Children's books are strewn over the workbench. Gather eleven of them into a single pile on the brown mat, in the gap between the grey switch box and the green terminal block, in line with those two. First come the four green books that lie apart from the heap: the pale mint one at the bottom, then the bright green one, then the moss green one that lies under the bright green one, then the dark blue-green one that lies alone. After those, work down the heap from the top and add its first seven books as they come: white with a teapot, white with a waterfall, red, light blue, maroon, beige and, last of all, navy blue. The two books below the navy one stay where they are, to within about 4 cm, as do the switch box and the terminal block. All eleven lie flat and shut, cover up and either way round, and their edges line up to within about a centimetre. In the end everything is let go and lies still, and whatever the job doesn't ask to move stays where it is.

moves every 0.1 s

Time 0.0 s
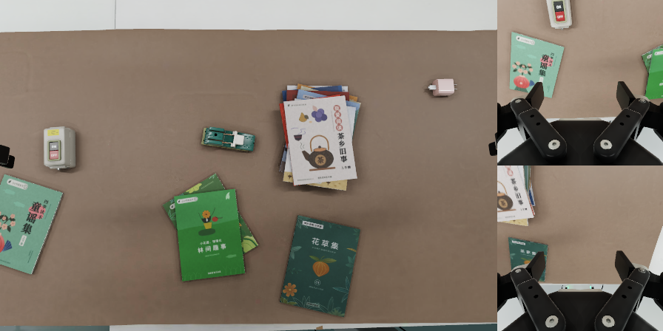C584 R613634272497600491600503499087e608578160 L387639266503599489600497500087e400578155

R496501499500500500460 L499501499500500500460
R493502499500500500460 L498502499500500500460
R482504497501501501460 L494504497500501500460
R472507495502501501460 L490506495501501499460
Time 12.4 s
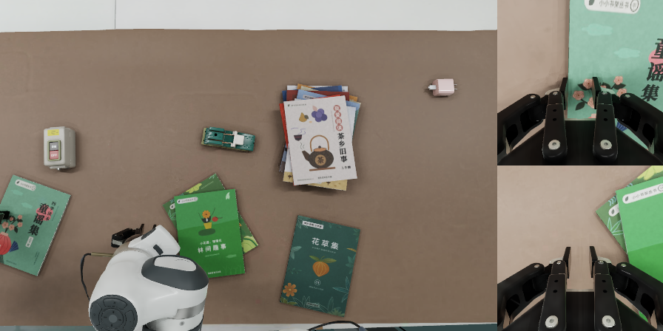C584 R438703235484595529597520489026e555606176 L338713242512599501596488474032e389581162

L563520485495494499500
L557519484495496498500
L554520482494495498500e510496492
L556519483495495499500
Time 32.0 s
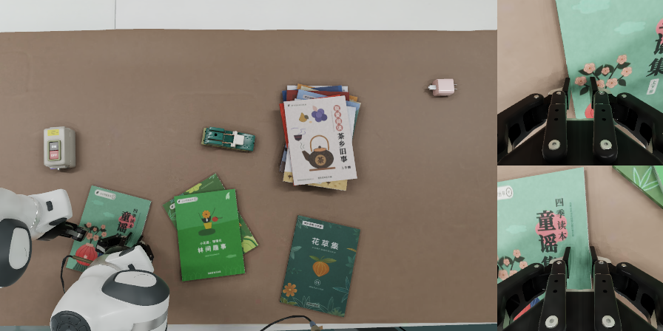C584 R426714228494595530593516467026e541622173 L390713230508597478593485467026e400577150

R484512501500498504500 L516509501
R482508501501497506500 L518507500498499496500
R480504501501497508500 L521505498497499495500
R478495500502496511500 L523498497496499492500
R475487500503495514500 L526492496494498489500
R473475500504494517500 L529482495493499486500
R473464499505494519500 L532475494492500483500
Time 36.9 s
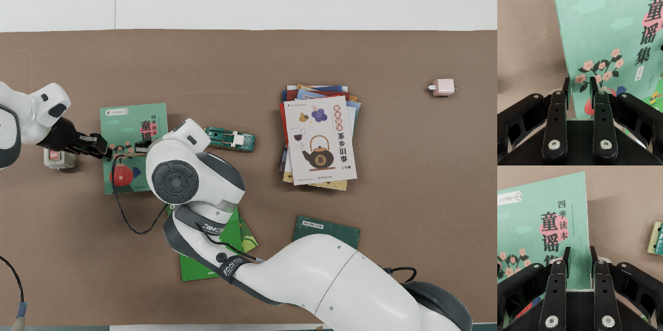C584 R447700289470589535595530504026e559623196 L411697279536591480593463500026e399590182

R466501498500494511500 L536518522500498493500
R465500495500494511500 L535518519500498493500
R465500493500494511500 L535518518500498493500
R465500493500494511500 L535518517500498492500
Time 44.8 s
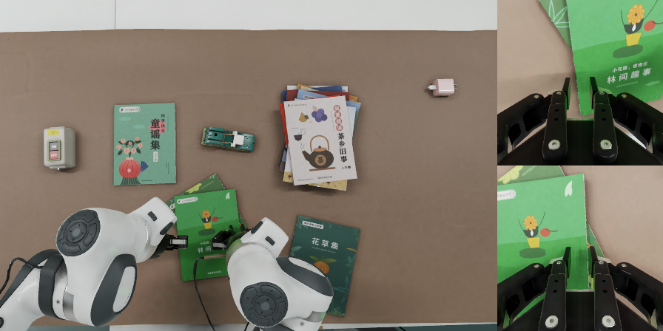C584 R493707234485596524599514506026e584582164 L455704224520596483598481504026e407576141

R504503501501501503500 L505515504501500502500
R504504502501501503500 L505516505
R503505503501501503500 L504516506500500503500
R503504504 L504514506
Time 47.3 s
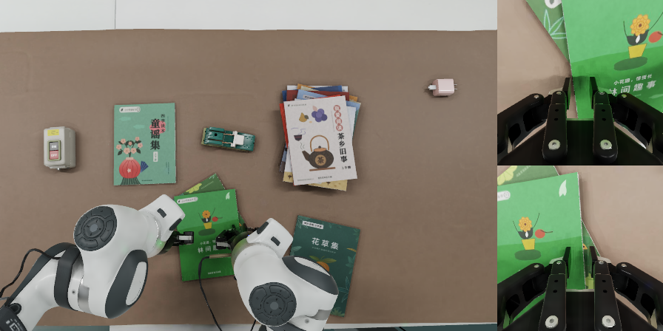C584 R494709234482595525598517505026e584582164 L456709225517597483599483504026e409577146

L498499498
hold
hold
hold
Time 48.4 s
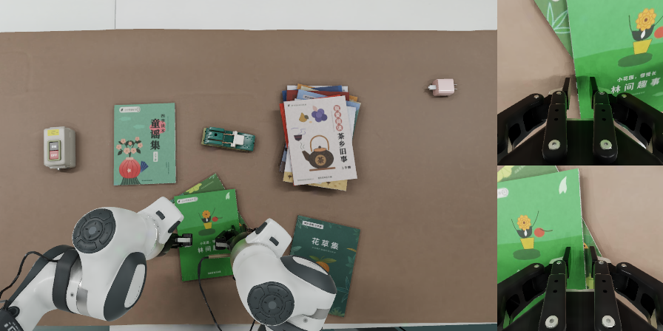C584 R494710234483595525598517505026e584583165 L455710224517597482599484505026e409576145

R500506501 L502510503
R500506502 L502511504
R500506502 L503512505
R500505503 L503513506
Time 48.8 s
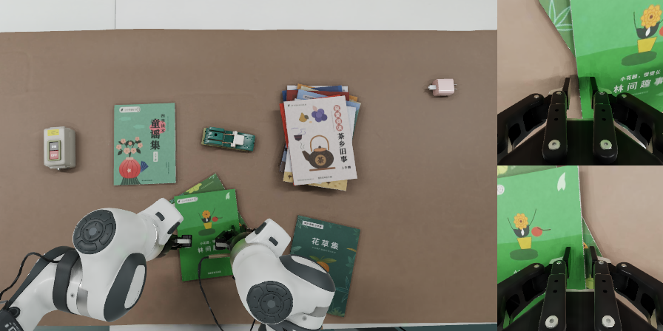C584 R494712233483595524598517505026e583583166 L455710223516597482599484505026e409576145

R500505503 L504514507
R500506503 L504515507
R501507503 L505516507
R499508502 L507514508
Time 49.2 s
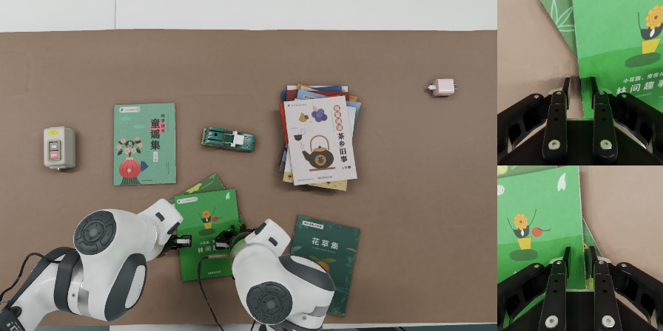C584 R494712233483595525598517505026e583583166 L454711223516597482599484505026e409576145

R497509502 L510511508
R495510501 L512509508
R493510501 L514507508501501498500
R492511501 L516508508501501497500
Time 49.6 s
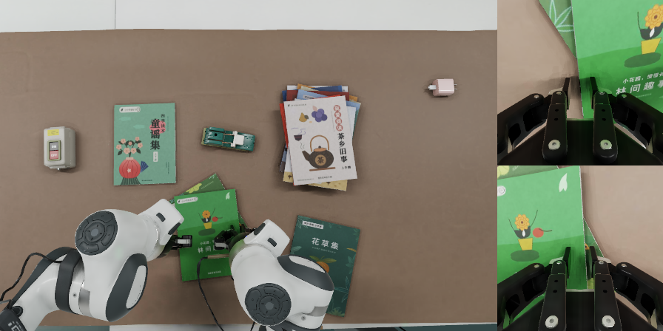C584 R493712234483595526599516505026e583583166 L455712223516597482599484504026e409577146

R491512500 L516507509501501497500
R490512500499500502500 L517508510501500497500
R490512499 L518508510501500497500
R491512499 L518508510500500496500
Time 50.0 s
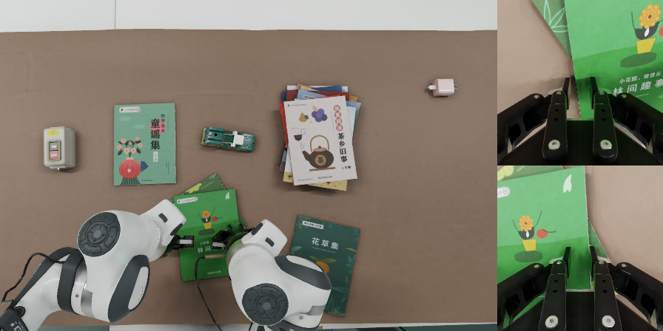C584 R492712234482595526598517505026e582584167 L456712223516597483599484503026e409577146

R500500500500500500500 L500500500500500500500
L500500500
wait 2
R499501500 L502501501
R499502500 L503501502
R498504500 L505502503500500499500
R497505499 L506503504
R496506499 L508504505500500498500
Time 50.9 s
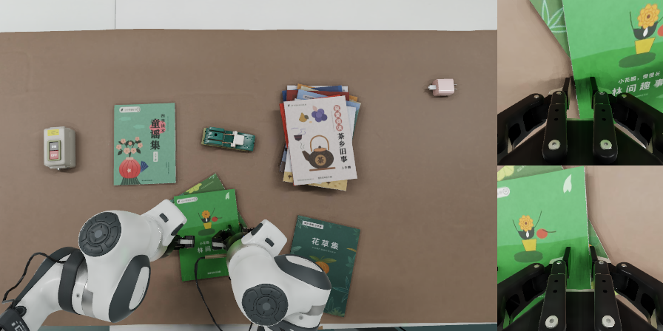C584 R492712234482595526598517505026e582584167 L456712223516597483599484503026e409577146

R495507499499500501500 L510505506
R494509499 L511506507
R494510499 L513507508500499497500
R493511499 L514507509500499497500
R492512499 L516508510500499496500
R492512499499499502500 L517509510500499496500
R491512498 L517509510500499496500
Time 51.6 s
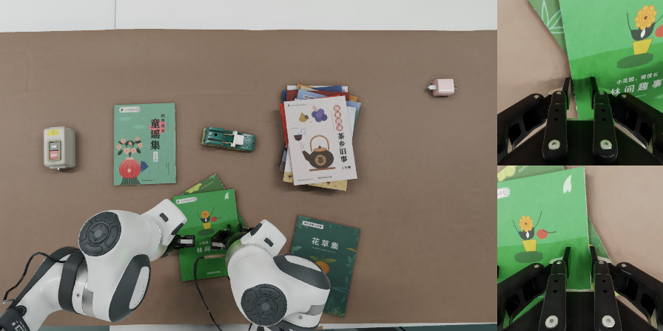C584 R491712234482595526598517505026e582584167 L456712223516597483599484503026e410577146

R490512498 L519509509500499496500
R487512498 L522509509500499496500
R488512498 L521509509500499496500
R489512498 L520509509500499496500
R489512498 L520509508500499496500
R489512498 L520509508500499496500
R489512498 L520509508500499496500
R489512498 L520509508500499496500
R489512498 L520509508500499496500
R489512498 L520509508500499496500
R485508496498499504500 L522506509500499494500
R481504495498498506500 L525502509500499493500
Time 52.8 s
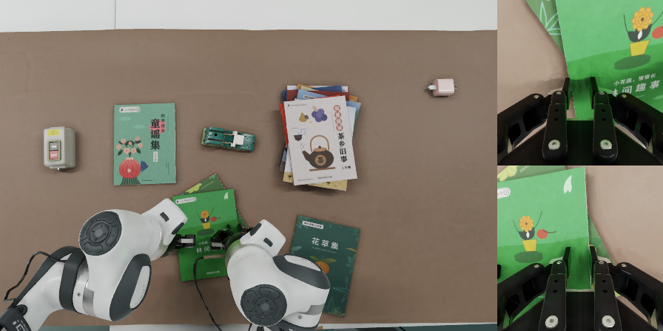C584 R491712234482595527598517506026e582584167 L457712224517597483599484504026e410577146

R478496494499498509500 L527495510500499491500
R475488493499497511500 L529488510501499488500
R472478492499496514500 L531478510501499486500
R469467490499494516500 L533468508501499484500
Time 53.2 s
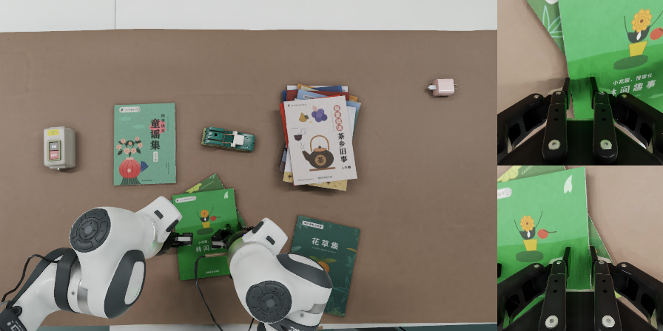C584 R491712234478594525598521505026e582584167 L456711224522596483598479506026e409577146

R470458489500494517500 L533460506501499483500
R472450488502494516500 L534454505502499483500
R473446487503495515500 L535453505502500483500
R475445485504495514500 L535455504502500484500
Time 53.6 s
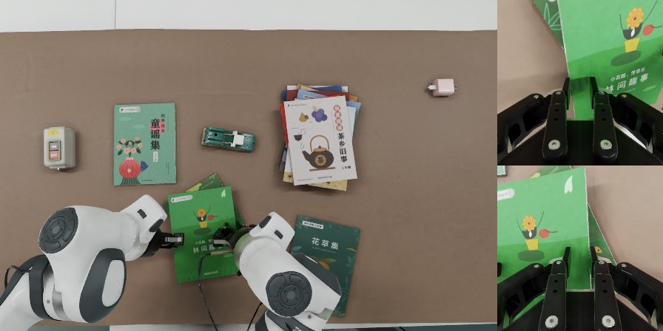C584 R490704235469593522595530507026e586582165 L456702225531593483595470507026e407576139

R475449484504495512500 L535460504502500486500
R476454484504496510500 L535464504502500488500
R476462485503497508500 L536471505502500489500
R476468485503497507500 L536476505501500490500
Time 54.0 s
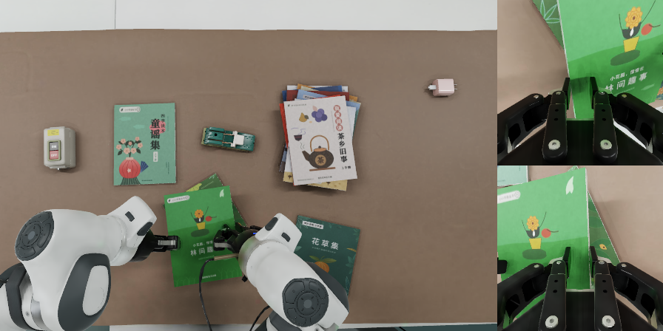C584 R490696235465591523593534508026e589579159 L455695224535592484594466508026e405576134

R476475484502497506500 L536481505501501491500
R476479484502497505500 L536485505501501491500
R476482484501497505500 L536487506501501492500
R476482484501497505500 L536487506501501492500
R476482484501497505500 L536487506501501492500
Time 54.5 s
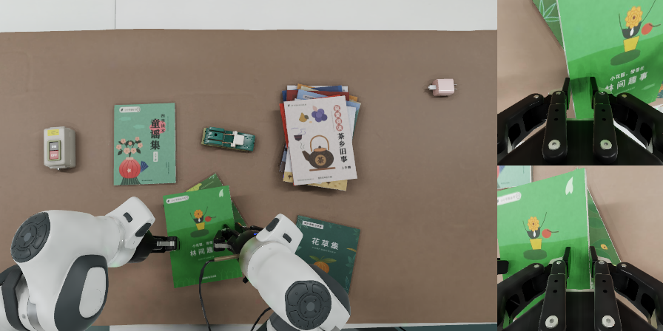C584 R490695235464590523593535508026e589579158 L455694224536592484593465508026e405576133

R476482484501496505500 L536487506501501492500
R476482484501496505500 L536487506501501492500
R476482484501497505500 L536487506501501492500
R476482484501497504500 L536487507501501492500
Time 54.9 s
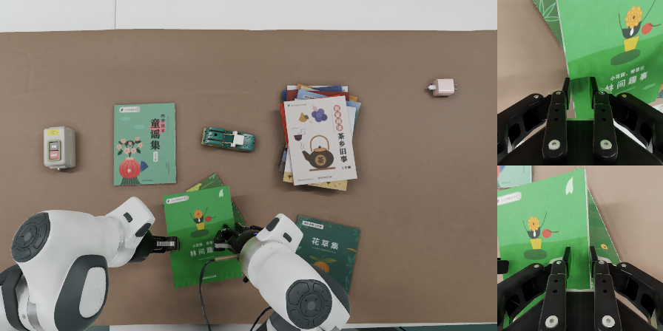C584 R490695235464590523593535509026e589579158 L455694224536592484593465508026e405576133

R476482484502497504500 L536487507501501492500
R474482487502497504500 L534487509501501492500
R472482489502497504500 L532487512501501492500
R466482496502497505500 L527488519501501492500
R461482503502498505500 L522488526501501492500
R453484514502499505500 L514489537501502492500
R446488522501499505500 L509492545500502492500
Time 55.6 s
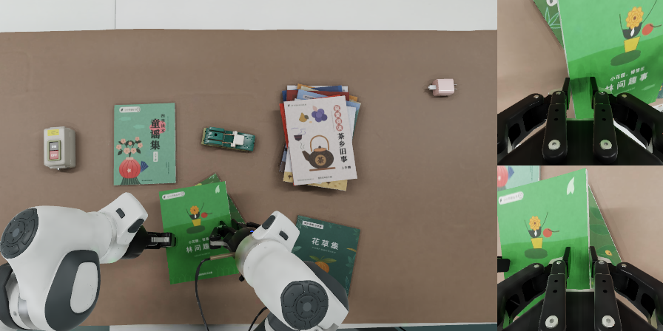C584 R488692238463589525593535510026e589579159 L453692227537592485593464508026e405576133

R441492528500499505500 L505495551499503493500
R438496531500499505500 L502499555499503494500
R442497526500499505500 L506501549499504495500
R442497525500499505500 L506501550499504495500
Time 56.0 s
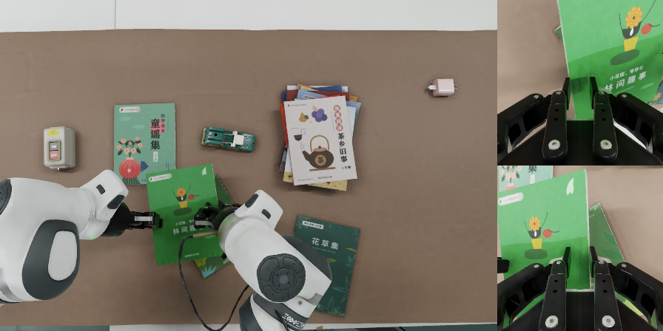C584 R480692249463589527593535510026e585584168 L445691237538591485592462507026e404576141

R441495525500500505500 L506501550499504495500
R441493525500500505500 L507500550499504495500
R439492526501500505500 L505500552499504495500
R438492528501499505500 L504501553499504494500
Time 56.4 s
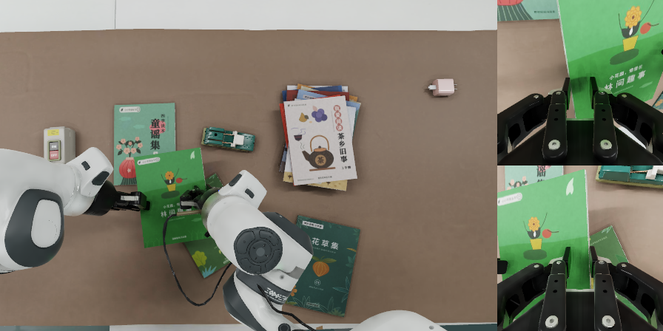C584 R471692260464589529593535509026e579590177 L437691249538591484592462507026e404577152

R438493528501499505500 L505502553499504494500
R437493529501499505500 L504504554499504494500
R436492530501500505500 L504505555499504495500
R438492527501500506500 L506505553499504495500
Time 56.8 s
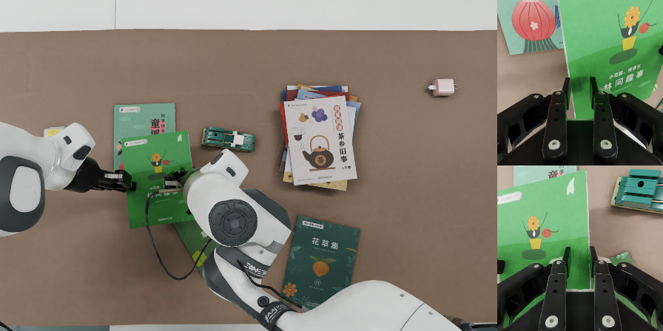C584 R463693271464588530593535509026e573598184 L428691260538591484592462506026e403580162

R438492528502500506500 L506506553500504495500
R437493528502500506500 L506508554500504494500
R442492522502499506500 L511508547500504494500
R442496522501499506500 L511514547499504494500
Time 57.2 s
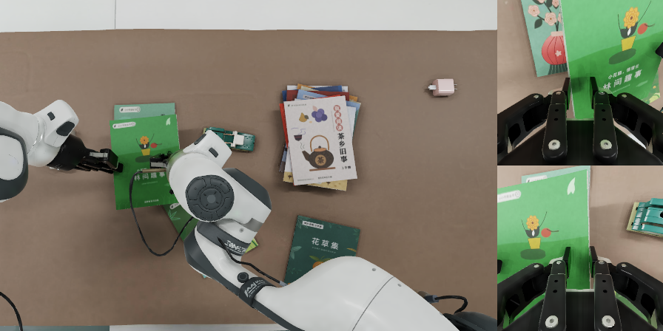C584 R455694281465588532593535508026e566608190 L420691271538591484592462505026e401584171

R443499520501499506500 L513518545499504494500
R449497515502499506500 L518518538499504494500
R451500512502498506500 L521522534499504494500
R454500507502498506500 L524523530499504494500
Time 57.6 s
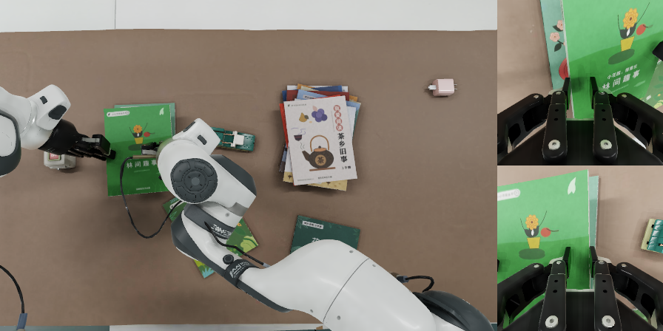C584 R449699288465588532594534507026e561617194 L414694279538591483592462505026e400588179

R456499505502498506500 L526523527499504494500
R459494500502498506500 L529519522500504494500
R462493497502497506500 L531519518500504494500
R464492494501497507500 L533518515500504494500
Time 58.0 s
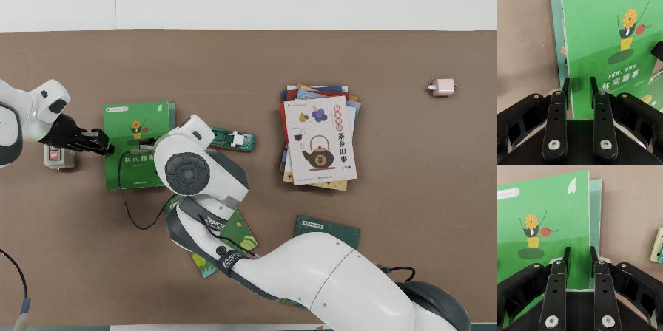C584 R447703291466588533594534506026e558624196 L412698282538591483592462504026e399591183

R465491492501497507500 L534518513500503494500
R466491492501497507500 L535519513500503494500
R466489491502497507500 L535517513500503494500
R466488491502497507500 L535518513500503494500
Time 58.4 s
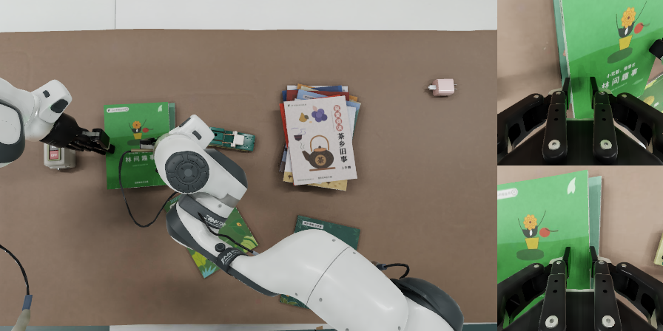C584 R446706291466588533594534506026e557626196 L411700282538591482592462504026e399592185

R467489491502497507500 L536520513500503494500
R467488491502497507500 L536520512501503494500
R467486491502497507500 L536518512501503494500
R467484491502497507500 L536516513501502494500
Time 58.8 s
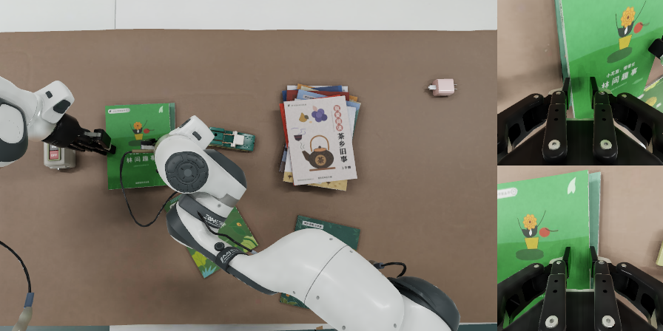C584 R446708291467589532594533506026e557628197 L411702282538590481592462504026e399593186

R467482491502497507500 L536514513501502494500
R467480491502497507500 L536513513501502494500
R468480491502497507500 L536513513501502494500
R468480491502497507500 L536513512501502494500
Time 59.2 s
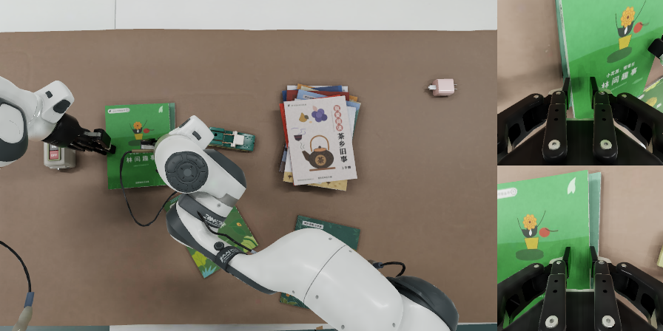C584 R446708292467588533594533506026e557628197 L411702282538590481592462504026e399593186

R468480490502497507500 L537513512501502494500
R468480490502497507500 L537513512501502494500
R468480490502497507500 L537513512501502494500
R468480490502497507500 L537513512501502494500
R468480491502497507500 L537515513501502494500
R469480492502497507500 L537517514501502494500
R470481494502497507500 L538522516501502494500
R471481495502497507500 L539527518501502494500
R471483496502497507500 L540530519501502494500
R471484496502497507500 L540531519501502494500
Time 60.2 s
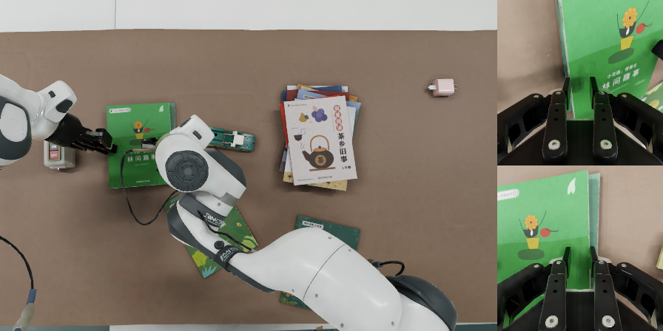C584 R446709292467588533594533505026e557629197 L411705283538590481592462504026e399594187

R471484495502496507500 L540528518501502494500
R470486493502496507500 L540525517502502494500
R470488492502496507500 L540523515502502494500
R470487492502496507500 L540520514502502494500
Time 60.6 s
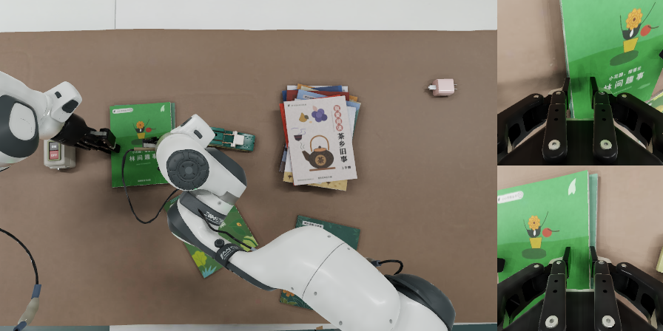C584 R447710293467589533594533505026e556630197 L411709284538590480593462503026e399596190

R469488492502496507500 L540519514502501494500
R469489492503496508500 L539519514502501494500
R469488492503496508500 L539518514502501494500
R469488492503496508500 L539518513502501493500
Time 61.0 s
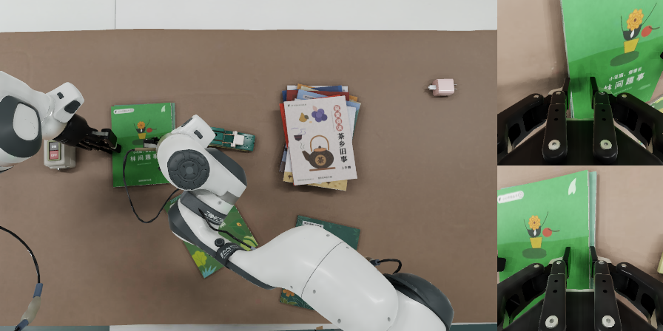C584 R447712293467589533594533505026e556630197 L411710284537591480593463504026e399597190

R469487491502496507500 L540516513502502493500
R469487492502496507500 L540514513502502493500
R469487492502496507500 L540513513502501493500
R469487491502496507500 L540513513502501493500
R469487491502496507500 L540513513502501493500
R469487491502496507500 L540513513502501493500
R469487491502496507500 L540513513502501493500
R469487491502496507500 L540513513502501493500
R480490495502498503500 L528515513502502499500
R491492499502499498500 L516517513503502504500
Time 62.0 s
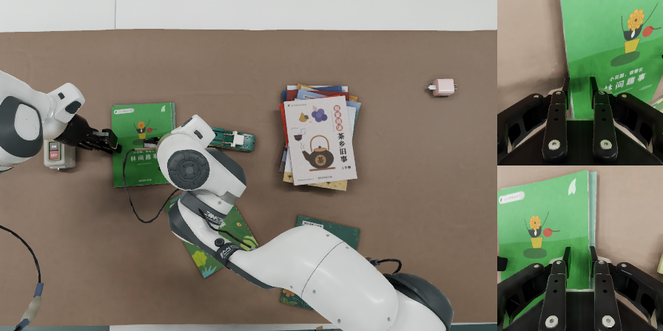C584 R447712293467589533594533505026e556631197 L411711284537591480593463503026e399597191

R501494502501501494500 L504517512503503509500
R512495506500503490500 L493517512503503513500
R512486506500503492500 L494506509503501511500
R511476507501502494500 L495495507502500507500
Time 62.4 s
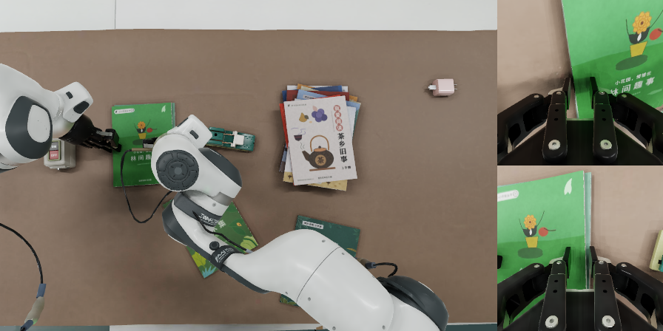C584 R448711293473591533596527504026e554631196 L410712285529594480596471499026e401597191

R512465501501500497500 L502481500502497503500
R515457495500498497500 L508470492501496500500
R522456485499496497500 L516469480500494498500
R529458477498494496500 L522472469499492496500
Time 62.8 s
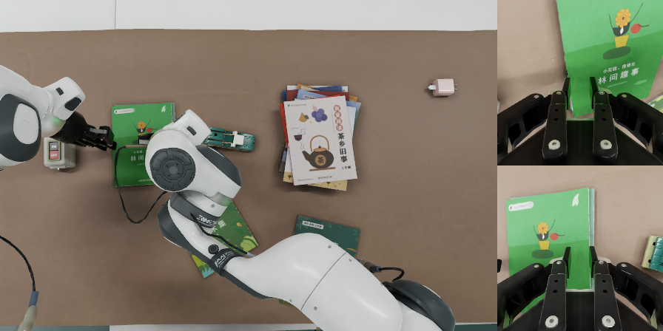C584 R449701294474590535596526505026e556627195 L411702284528594483596472501026e401592185

R531468475497493496500 L523482470499492495500
R535478469496492496500 L528492465499491494500
R537486465496490497500 L532499462500490494500
R535491464496490498500 L533503464500490495500
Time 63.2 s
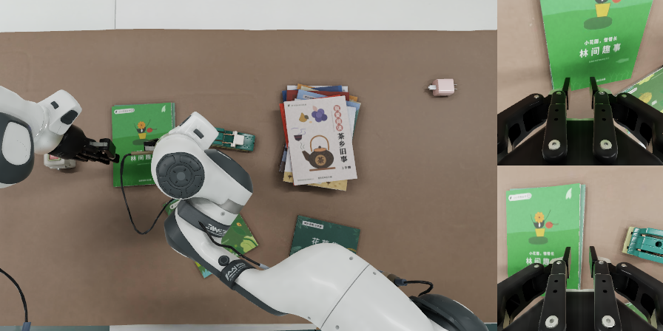C584 R455696288475591533597523509026e561616192 L417696274533593483594468508026e402586175

R536493461497489499500 L535505463501490496500
R536494460497489500500 L536505463502489497500
R537494458496489500500 L536505462502489498500
R531493465497491500500 L528505472502491499500
